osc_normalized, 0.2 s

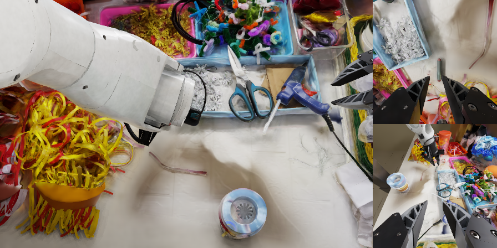R 404 -273 212, 0 67 -74, 100 0 0, 32. L 421 63 56, 28 10 -96, -93 27 -24, 27. Camera 93 -20 812, 37 2 -93, 5 -100 0

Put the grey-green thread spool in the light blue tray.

[0.000, 0.000, 0.000, 0.000, 0.000, 0.000, 0.19, -0.002, 0.005, -0.113, 0.000, 0.000, 0.000, 0.35]
